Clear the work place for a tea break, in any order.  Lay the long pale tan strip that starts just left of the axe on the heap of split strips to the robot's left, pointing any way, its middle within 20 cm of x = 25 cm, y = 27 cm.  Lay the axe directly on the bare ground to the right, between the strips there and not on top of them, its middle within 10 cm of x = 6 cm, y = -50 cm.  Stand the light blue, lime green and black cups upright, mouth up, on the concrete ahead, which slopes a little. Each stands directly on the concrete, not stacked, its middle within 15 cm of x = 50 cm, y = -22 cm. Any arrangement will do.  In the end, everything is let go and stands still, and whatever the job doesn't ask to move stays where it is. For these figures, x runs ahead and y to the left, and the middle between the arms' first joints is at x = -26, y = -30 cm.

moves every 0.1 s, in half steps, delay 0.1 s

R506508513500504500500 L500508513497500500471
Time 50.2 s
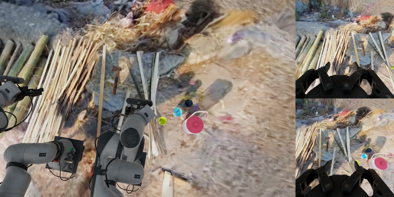C577 R490718289506588547599501484089e455670142 L339715316508586550599499486089e338669164

R510516528500508500500 L500516528497500500471
R521530550500516500500 L502530553494498499475
R528544568499522498500 L503542573492498499485
R526540559497520497500 L506536563492498499494
R533548561497520497500 L512540571490500498500
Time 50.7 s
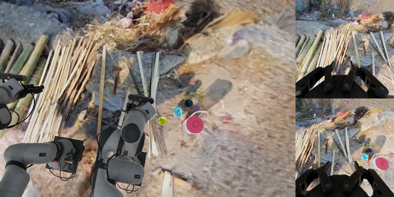C577 R492721295508588547598502479089e455664148 L338720322507587549599500487061e338663170

R540550563499524496500 L519540576490500498500
R546552568499526496500 L524544582490498498500
R538540552499520496500 L524534566492498496500
R542546551498520494500 L527540566492498496500
R548548554499522496500 L532544567492498496500
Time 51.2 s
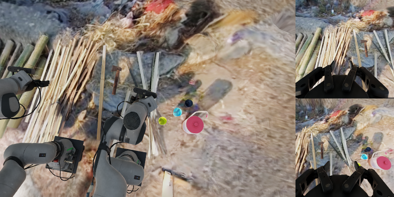C577 R497731304514588545594502467089e455653163 L339729332506590544599499487061e337652185

R554554559499526496500 L536554571492498496500
R547546550499522496500 L533544561492498496500
R550552547499522496500 L536550559492496496500
R553556545499524496500 L540554558492496496500
R558564545499526496500 L545562561492496496500
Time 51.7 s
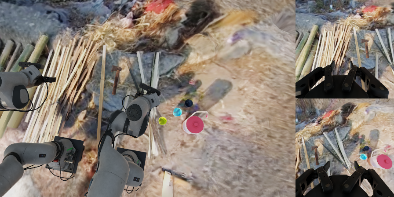C577 R503740311520588543590501456089e455646177 L342738340506591540599499487061e337645200

R548554538499520496500 L541552552493496495500
R551558536499520498500 L544556549492496496500
R552562532500522497500 L547560547492496496500
R561568530500524497500 L552566547492496496500
R550556526500520497500 L546554540493496495500
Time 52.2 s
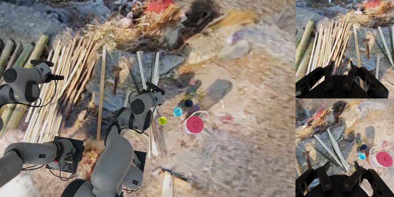C577 R513753315528588538582498443089e457642196 L349751348506594535599498489061e339641218

R548560523502520499500 L548558538493496495500
R551562520502522499500 L551562536493496495500
R558568517502524499500 L555570535492496496500
R547556516503520500500 L548556530495496497500
R548560514504520502500 L553560529493496498500
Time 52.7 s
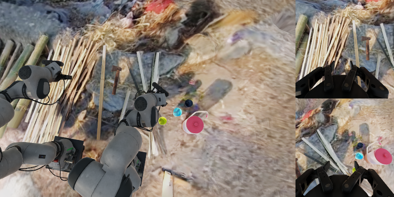C577 R523765316535588532574496433089e462641211 L356764352507595530599496490061e341641232

R550562513504522502500 L553562526493496498500
R555568509504524499500 L557570525493496498500
R546556511504520502500 L549558524495498497500
R550560507503520500500 L549562522494498499500
R555562504502522499500 L551564520493498498500
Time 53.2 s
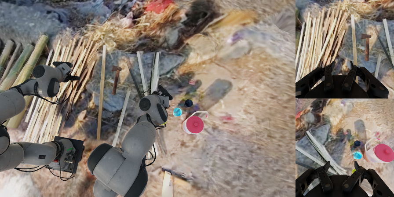C577 R531777315538588529565497424089e475644221 L364777353507597525600495492061e344644246

R563568497500526497500 L557570518493496498500
R554556496500522497500 L551558517494498499500
R557560494500522497500 L552562516494498499500
R561562489500522497500 L554564515494498499500
R565570485502526496500 L557572512494496499500
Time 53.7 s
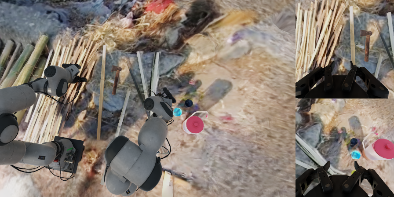C577 R539789313541588524555497416089e488648227 L372789354507598520600494493061e347648257

R555556488502520496500 L549558512
R555560488501522494500 L550562510494498499500
R557562487501522494500 L552566509494498499500
R561568483501524494500 L555572509493496498500
R549558488501520494500 L547560510
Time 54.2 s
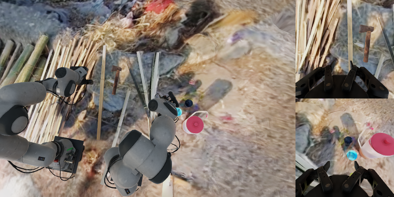C577 R547799308544588518544496410089e497653231 L379800353507598516600493494061e351653266

R551562486499520496500 L549564509494498499500
R551564483501522494500 L549566506494498499500
R553564482501522494500 L552568506494498499500
R544552487501518494500 L543554508
R539548491501514494500 L536550509497496500500
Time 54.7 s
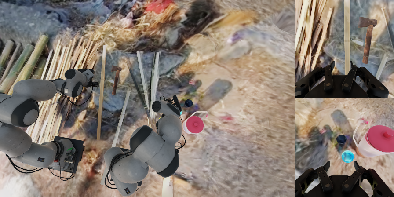C577 R556812303547588511530496405089e507661235 L387814351508599511600493495061e356661276

R535540495501512494500 L532542510
R533534496499512493500 L526536510499496498500
R530530496499512493500 L523530509
R527526498499510493500 L522526511499498498500
R521516501501506494500 L519516510
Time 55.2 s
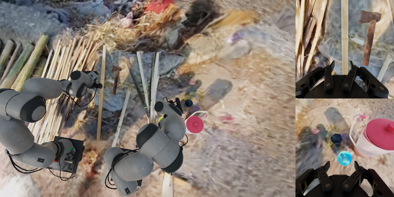C577 R560820301547588507523495403089e512666238 L391822350507599508600493497061e359666281

R520512502501504494500 L519512510
R518512500499504493500 L518510509
R518512500499506493500 L518512509
R518514500499506493500 L519514507499498498500
R517514502499506493500 L518514509
